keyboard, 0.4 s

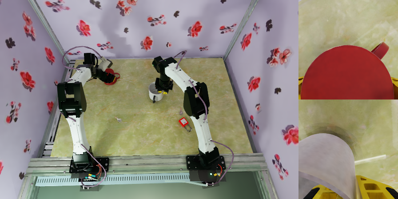R 80 876 567, -2 100 -2, 98 1 -21, 9. L -274 885 708, 38 78 50, 80 -1 -60, 79. Camera 947, 0 86 51, 100 0 0

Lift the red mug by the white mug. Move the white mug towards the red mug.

R> f10 s1 x9 L> x19
